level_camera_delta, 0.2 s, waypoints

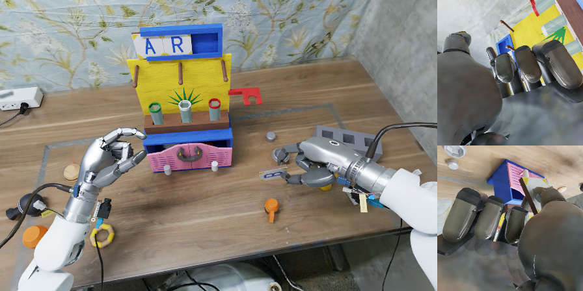R 146 573 331, -56 82 4, 11 12 -99, 6, tips -47 -152 231, -46 -166 231, -22 -139 139, -2 -145 133, 13 -153 127. L -159 483 341, 97 -21 12, -13 -3 99, 29, tips -53 150 218, -53 191 218, -21 150 135, -3 156 125, 14 163 110. Camera 793, 0 82 58, 100 0 0

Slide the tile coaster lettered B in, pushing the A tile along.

R475496494497501513494t500500500i500500500 L511513494500503496503t500500500i500500500r500500500
